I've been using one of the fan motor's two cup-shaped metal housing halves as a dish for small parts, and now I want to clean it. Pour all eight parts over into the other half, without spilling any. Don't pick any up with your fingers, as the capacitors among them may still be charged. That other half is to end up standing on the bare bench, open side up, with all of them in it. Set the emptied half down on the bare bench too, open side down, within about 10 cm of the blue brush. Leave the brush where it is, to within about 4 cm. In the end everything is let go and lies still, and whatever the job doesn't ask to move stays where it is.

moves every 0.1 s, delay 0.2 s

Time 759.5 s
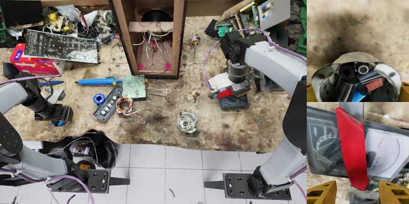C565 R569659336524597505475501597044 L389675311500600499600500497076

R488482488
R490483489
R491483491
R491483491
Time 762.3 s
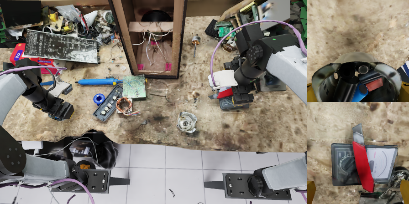C565 R558646328491599514490485598093 L398659313497600500592503460076

R478493502507508526500 L524459497504528505490
R476491503506507526500 L526459497505528505490
R474491503506507527500 L526460496506527504490
R472491503505506527500 L526460496507527504490
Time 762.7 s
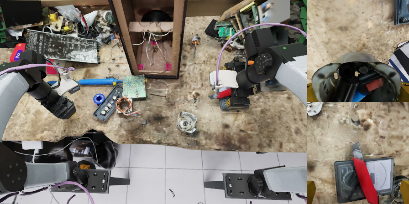C565 R553644325472594520501480598093 L405650314494600505576507436076

R471490502505506528500 L527461496507527504490
R470487502505505528500 L529462495507527503490
R469486501505504529500 L530462495508527503490
R467485500504503529500 L530463494509526502490
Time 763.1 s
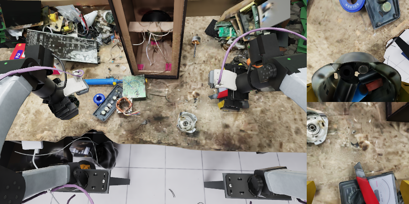C565 R546641323454585525512479597093 L414642313494599511555513417076

R465484499504501529500 L530463494509526502490
R463483498503500529500 L531463493510526501490
R460481495503498529500 L532464493510526501490
R459480494502497529500 L533465492511526500490
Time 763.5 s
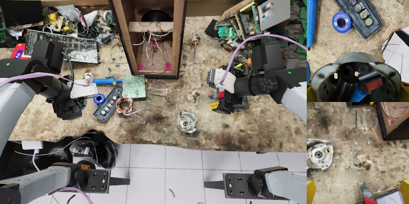C565 R539639321437572528522482596093 L424635312496598518529519406076

R460478493502496529500 L533465492511526499490
R460477492502494529500 L533466491512526498490
R460476491502493529500 L534466491512526497490
R459475489501492528500 L535467490512526496490
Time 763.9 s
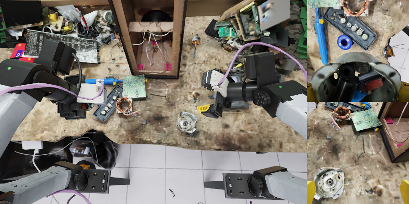C565 R528636317422556527525489596093 L435628311501597525502525403076

R460473488501491528500 L536466490512526494490
R460471487501489527500 L537467489512526493490
R462471486501488526500 L538468487512526491490
R463473485501486525500 L539468487512526490490
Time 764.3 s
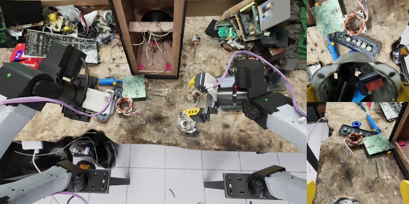C565 R515632312408535519520500598093 L446623307510594531473533409076

R464477483499485523500 L540467487512527489490
R466478481499484522500 L542466489512527487490
R468477479500483521500 L543466489513527486490
R472476477500481520500 L543466488513527484490
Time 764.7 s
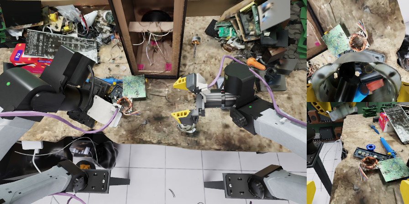C565 R503626308402516506507507600093 L456619302522593530452537421076

R475477475500480518500 L544465486513528483490
R478476474501479516500 L543465485512528482490
R481474474503479515500 L543466484512528481490
R488475483505484513500 L533469489510520483490
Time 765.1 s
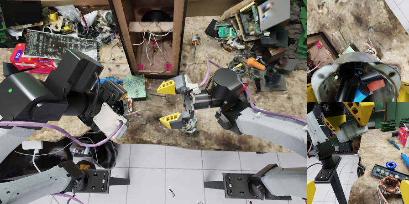C565 R494623302401503490490513599093 L465617298534590527438543435076

R491476483506484511500 L529470489509518483490
R493479483505484509500 L525472489508516485490
R494484484505485507500 L523474489507514486490
R495487488504490506500 L520476491506512487490
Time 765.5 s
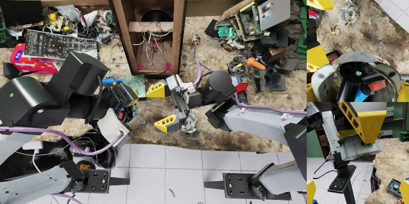C565 R489617297404494473473513595093 L472615295546586523430551449076

R496489492504495504500 L516477493506509487490
R495490495504498504500 L514477494506508488490
R495491497504499503500 L513478494505507488490
R496491499503500503500 L512479493505506489490
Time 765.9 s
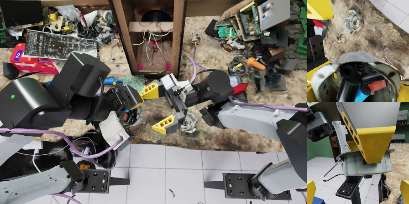C565 R487613294407491464463511592093 L476614293551584520428554456076

R496491499503500502500 L511480494504505490490
R496489499503500503500 L510481495504504490490
R496488499504501503500 L509481496504504490490
R498490499504501504500 L509481496504504490490
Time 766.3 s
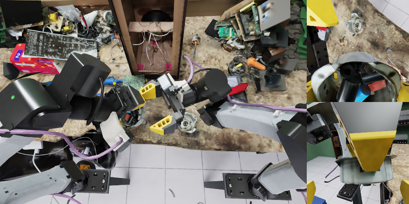C565 R485612293408491462461512591093 L477613293552583519428555459076

R499492500504502504500 L508481496504504490490
R500493502504502504500 L507483497504503492490
R500493502505502504500 L505488498503502494490
R500493502505502504500 L504494500501501497490
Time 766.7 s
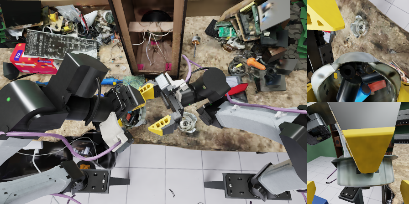C565 R485610292408491461460513591093 L478610292558579519430560462076

R500493502505502504500 L502497500
R500493502505502504500
R500494502504502504500
R500495502503502503500
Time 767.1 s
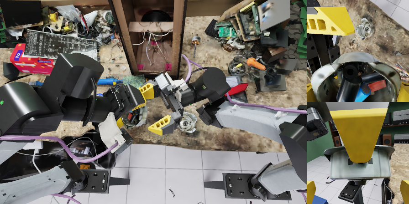C565 R485610292408491461460512591093 L479609291560577519431563463076

R500496502502502503500
R500497502
R500498501
hold
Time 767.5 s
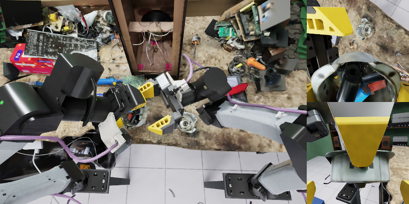C565 R485609293408490461461509591093 L479609291560577519431563463076

hold
hold
R500502500
R500502500
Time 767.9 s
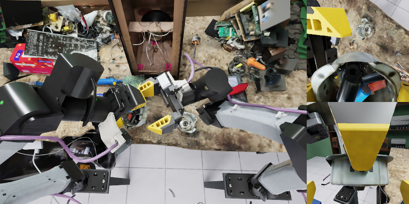C565 R485608293408489462461507592093 L479609291560577519431563463076

R500502500
R500502500
R500502500
R500502500
R496502499499500499495
R493502497500500499495
R490501496500500499494
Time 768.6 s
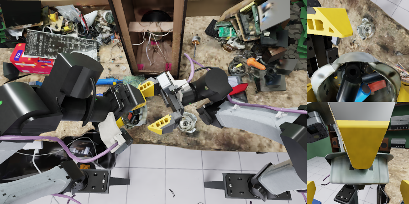C565 R484608293408489462461507592092 L479608291561577519432563463076

R489501497500500499494
R489500499500500499494
R489499500500501500494
R489500500500501499494
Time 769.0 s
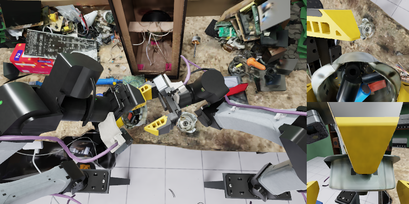C565 R482608291408489462461508592084 L479608291561577519432563463076

R492502500500501499494
R494503501501500499494
R496503501501500499494
R496503500501499499494
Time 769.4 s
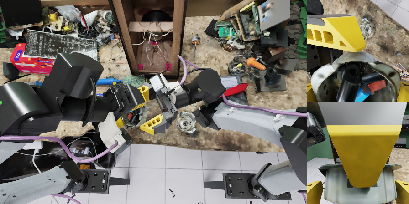C565 R480608291408489463462508592075 L479608291561577519431563463076

R497503500501499499494
R497503499501499499495
R497503499501499499495
R498502499500499499507
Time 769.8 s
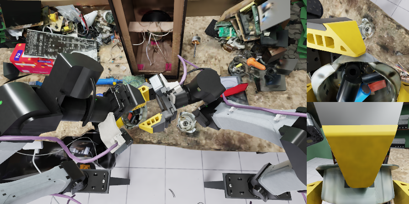C565 R480608291408489463462508592072 L479608291560577519431563464076

R498502499
R499502500
hold
L502499501
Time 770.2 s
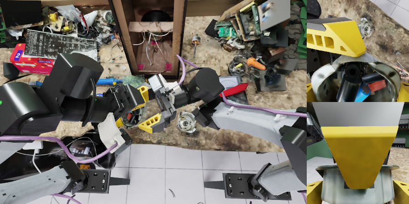C565 R480608291408490463462508592072 L479608291560578519431562464076

L502499501
R499501500500499500490 L502499501500500499518
L502499501500499499518
L502499501500500499517
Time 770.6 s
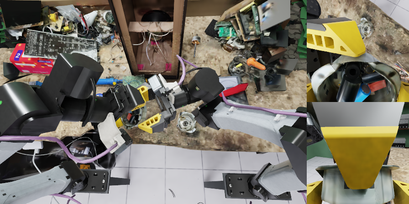C565 R480608291408490463462508592072 L479608291560578519431562464076

hold
R503498500
R502498500
R502498500 L492491496
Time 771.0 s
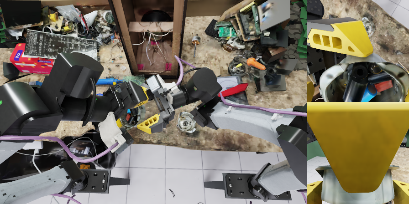C565 R479609291408490462461508592072 L479608292560577520431563463092

R502498500 L484480493
R509505502503501500490 L480487506496496500500
R516513504504502498490 L479497520493492499500
R517516503504502497490 L485507523492493499500
R526523504506503497490 L488518522490494499500
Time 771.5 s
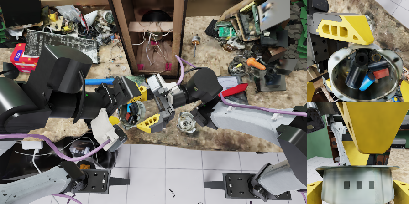C565 R479608291408490462462506592072 L475603294561577522435563459092

R532523504509504498490 L490522522490495498500
R539526505511505498490 L488525526490493497500
R529518502509503499490 L493523518492496498500
R528519501509503499490 L492526517492496498500
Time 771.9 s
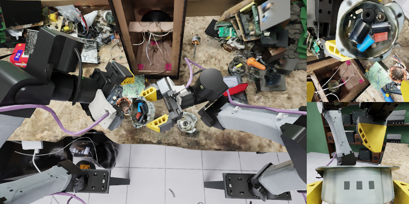C565 R486616294406495467466504594072 L471606304560577523442561446092

R530522501509504499490 L489527519492495497500
R538528503509506498490 L484532526491492496500
R529520500507504499490 L488527518492495498500
R528520499507504499490 L488526515492495497500
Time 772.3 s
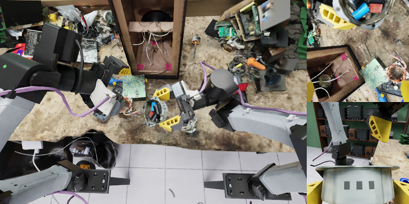C565 R496623298403500474474497597072 L467613313560577523451558435092

R530522499507505498490 L485526515492494495500
R537527502508507498490 L479532520490491494500
R528520498506504498490 L485528513491494496500
R527522496505504498490 L486528511492494495500
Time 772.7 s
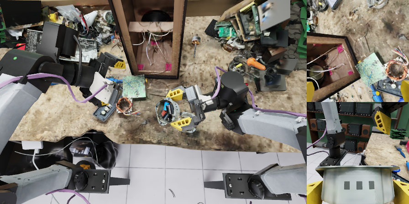C565 R505630300402503483483491598072 L462619321560576524460555427092

R529524496505505498490 L483528510492493494500
R537530498505508498490 L476534514490490493500
R527522495504505499490 L483529509491492494500
R526521493504504499490 L483528507491493493500
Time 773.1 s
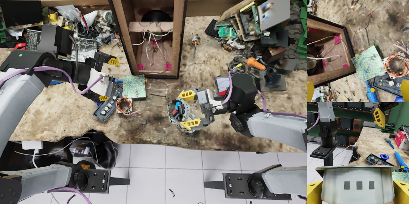C565 R513636303401506491490487599072 L457624327561575526467554422092

R528522493504505499490 L480527506491492492500
R536528495503508499490 L473533508490489491500
R526522492502505499490 L481529502491492493500
R524522489501504500490 L486526499492494493500
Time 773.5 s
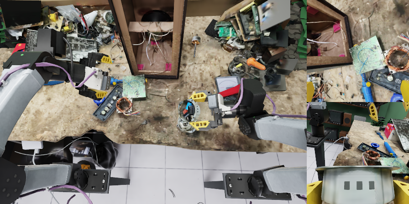C565 R522643305400509502501483599072 L450631332562573529479551417092

R526524489501505500490 L487522498493494492500
R532529490499508500490 L483525498492493492500
R524524488498505501490 L486524496491494493500
R519520486498503502490 L492520494492496494500
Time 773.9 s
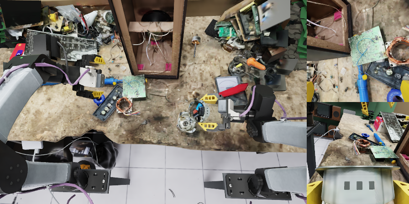C565 R532650307402512517514478597072 L443637336563571532490548413092

R515517484498501503490 L496517493493497494500
R515515484497502503490 L496516491493497494500
R512513483497501504490 L496517491493498495500
R509510483496500504490 L497516490493498495500
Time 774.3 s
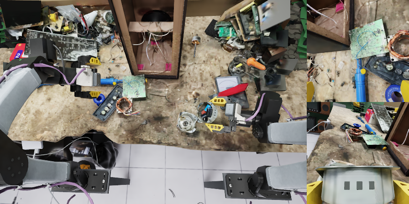C565 R539656307404513525521476595072 L440640338564569534495547412092

R505508483496499505490 L499515489493499495500
R503506483496498505490 L500514488493499496500
R503506483496499506490 L502513488493500496500
R504505484496499506490 L502513488493500497500
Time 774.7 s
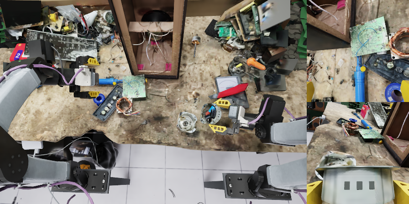C565 R542658307405514528524476594072 L438641338564569535498547412092

R505505484496500506490 L502513488493500497500
R503501486498499506490 L502512488493500497500
R501500485497498506490 L502510489494500497500
R498499484497496506490 L502506492496500498500
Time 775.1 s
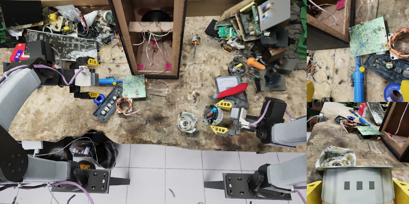C565 R544660307406514532528476593071 L438642337565569533498545411092

R497498484497496506490 L501503495497500499500
R497498485496496506490 L501501496
R498497486496497506490 L501501497
R498497488497497506490 L501501497
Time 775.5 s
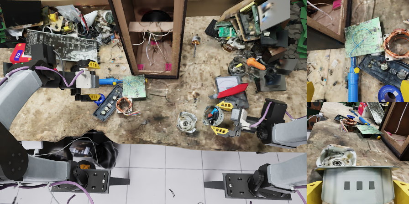C565 R544661306406514531528476593071 L438644336565569532499543410092

R498498490497498504490 L500500498
R498499493498499503490
R499500496
hold
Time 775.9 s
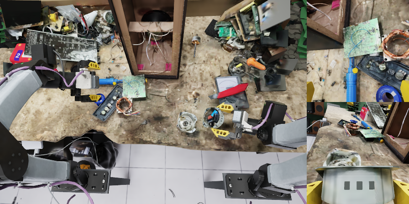C565 R544660304405510529526479594071 L439644336566569531499542409092

R500500503
R501500503
R500500502
hold
